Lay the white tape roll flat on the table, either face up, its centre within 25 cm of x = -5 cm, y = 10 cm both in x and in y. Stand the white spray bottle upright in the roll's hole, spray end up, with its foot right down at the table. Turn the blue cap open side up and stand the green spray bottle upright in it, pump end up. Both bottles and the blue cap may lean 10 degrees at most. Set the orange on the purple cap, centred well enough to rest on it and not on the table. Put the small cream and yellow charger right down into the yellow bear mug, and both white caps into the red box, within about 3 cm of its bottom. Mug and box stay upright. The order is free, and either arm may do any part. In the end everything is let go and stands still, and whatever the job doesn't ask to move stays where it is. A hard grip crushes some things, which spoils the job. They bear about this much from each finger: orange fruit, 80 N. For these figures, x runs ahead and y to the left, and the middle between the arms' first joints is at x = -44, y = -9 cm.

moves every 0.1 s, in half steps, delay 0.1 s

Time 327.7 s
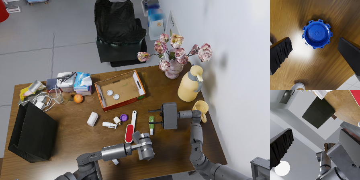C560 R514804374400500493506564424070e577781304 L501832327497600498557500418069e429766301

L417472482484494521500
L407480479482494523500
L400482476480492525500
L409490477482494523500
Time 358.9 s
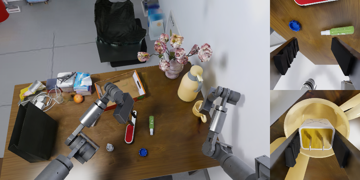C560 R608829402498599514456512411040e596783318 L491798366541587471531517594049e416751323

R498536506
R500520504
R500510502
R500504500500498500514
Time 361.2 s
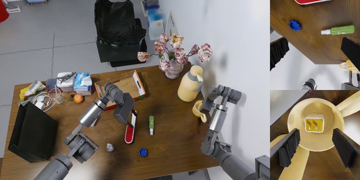C560 R608821401497599513457511410049e594781320 L491798365541587471531517594079e415750324

R500484498
R500492500
hold
hold
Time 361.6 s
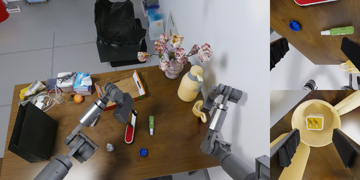C560 R608818400498599514456512411049e594780321 L491798366541587471531517594079e415750324

hold
hold
L496502506e498500502
L483510519508504501500e492504501
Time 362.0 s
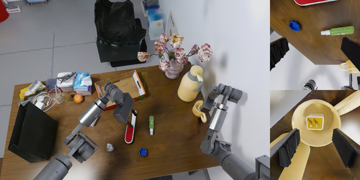C560 R608818400498599514456512411049e594780321 L491798366541587471531517594079e414750324

L463522537516508501500e482512501
L444532554520510504500e476514502
L425536566526514506500e470518504
L408540575531518508500e462522501
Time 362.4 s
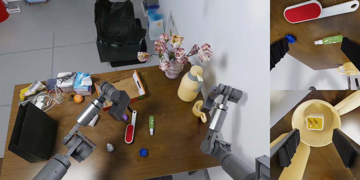C560 R608818400498599514456512411049e594780321 L481803376537591481537505593080e410752325

L391544582533520513500e456526501
L379542585533524517500e454524500
L367538586535526521500e452526498
L355532581532526523500e448528496
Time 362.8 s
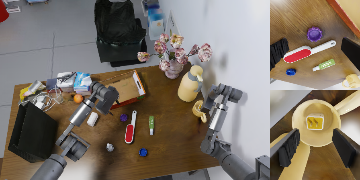C560 R608818400498599514456512411049e594780321 L456812394525597500553486583080e401757325

L348526577530528526500e446528494
L350518567528528530500e448524494
L351512559524528532500e450522492
L356506551519526534500e454518493
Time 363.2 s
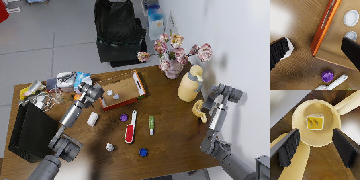C560 R608818400498599514456512411049e594780321 L423817411506598520574483565080e390763324

L371500540516524531500e458516493
L387496532512520529500e464514493
L408494523508516525500e472510494
L435494515505512516500e478506496
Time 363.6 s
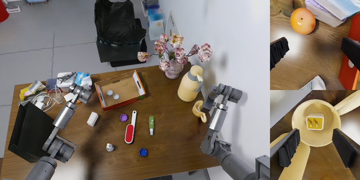C560 R608818400498599514456512411049e594780321 L396817419488594531587495550080e382766322

L463496507501506510500e488504497
L486498503e496502500
L498500500
hold
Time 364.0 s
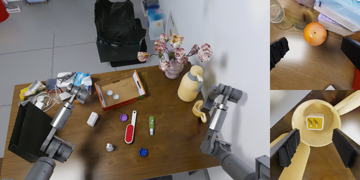C560 R608818400498599514456512411049e594780321 L389816421483593533589500546080e379767322

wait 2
L498510504
L498520506
L495538510
L491552515500502500500
L491558517
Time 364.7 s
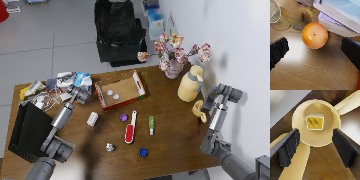C560 R608818400498599514456512411049e594780321 L388822423483593533589500546080e380767322

L491560515
L491550513
L493540510
L495530508
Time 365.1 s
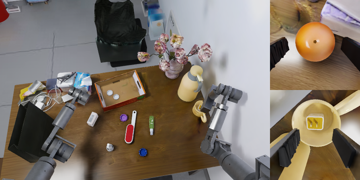C560 R608818400498599514456512411049e594780321 L386834426483593533589500546080e381766322

L498520506
L498512504
L500508502
L500504502500500498475
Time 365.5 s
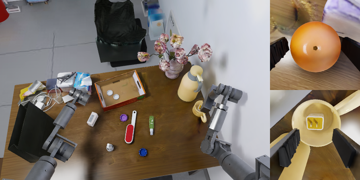C560 R608818400498599514456512411049e594780321 L385838428483593533589500546080e382765323

L500500500502500498475
L500500500500500500492
hold
hold
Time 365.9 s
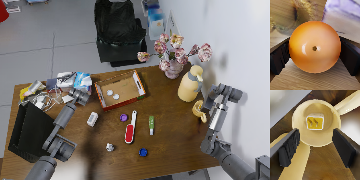C560 R608818400498599514456512411049e594780321 L385838428483593533589499546060e382765323

hold
L500500500500500500506
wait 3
L500492498
L502486496
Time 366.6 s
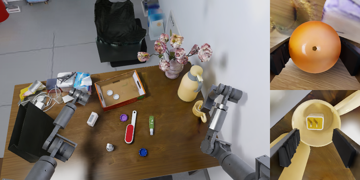C560 R608818400498599514456512411049e594780321 L385838428483593533589499546060e382765323

L502472496
L502458494
L511446491502504500500
L519438485502508502500
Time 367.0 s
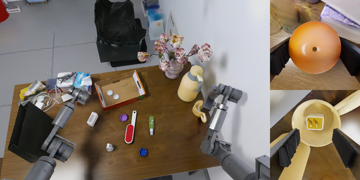C560 R608818400498599514456512411049e594780321 L386830426484593534589499545060e381766322

L540440479500520500500
L558440474500530500500
L575444468500538500500
L589448461500546500500
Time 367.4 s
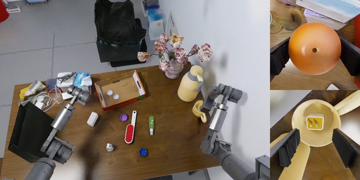C560 R608818400498599514456512411049e594780321 L397817421489593536596500528060e379768320

L596458457500550500500
L600466457500552500500
L602476458500552500500
L604484456500554500500
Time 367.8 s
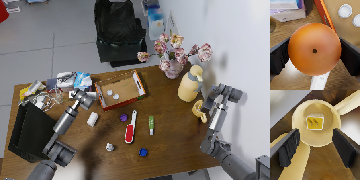C560 R608818400498599514456512411049e594780321 L421807410506593537599500484060e382771318

L606496454500554500500
L602506454500554500500
L604518454500554500500
L600528455500552500500
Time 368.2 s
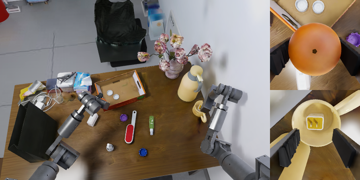C560 R608818400498599514456512411049e594780321 L441808401519593532586500448060e386772317

L596538455500550500500
L596546455500550500500
L581546462500542500500
L571544467500534500500
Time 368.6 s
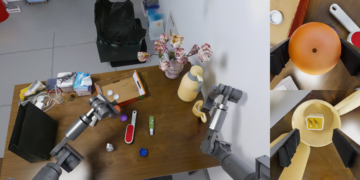C560 R608818400498599514456512411049e594780321 L462816392530593523560500420060e392772315

L546532477498524500500
L525520486498514500500
L512510495500506500500
L504502498
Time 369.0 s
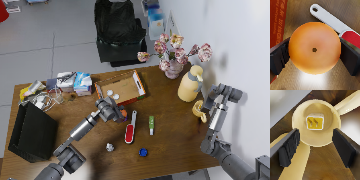C560 R608818400498599514456512411049e594780321 L471823388533593517546500411060e396772314

hold
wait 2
L500510502
L502520504
L502536504
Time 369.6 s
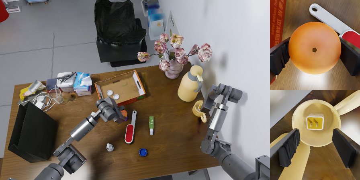C560 R608818400498599514456512411049e594780321 L471824388533593517546500411060e397772314

L502548504
L502540502
L502532502
L500518500
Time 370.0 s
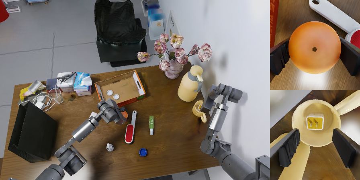C560 R608818400498599514456512411049e594780321 L472833389533593517546500411060e398773313

L500510498
L500504500500500500518
L500500500500500500518
L500500500500500500506
